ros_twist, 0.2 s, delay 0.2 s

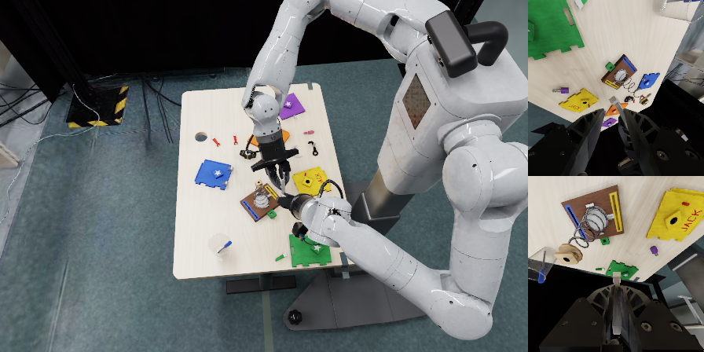R 334 -12 172, -20 56 -81, -94 -34 0, 9. L 316 36 176, 23 -61 -76, 91 -15 40, 29. Camera 428 470 1071, -4 -50 -86, -100 9 0

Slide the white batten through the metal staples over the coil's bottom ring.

right_twist: {linear: {x: 0.000, y: 0.000, z: 0.000}, angular: {x: 0.00, y: 0.00, z: 0.00}}
right_gripper: {position: 0.000}
left_twist: {linear: {x: -0.006, y: 0.003, z: 0.001}, angular: {x: 0.14, y: -0.46, z: -0.52}}
left_gripper: {position: 0.030}
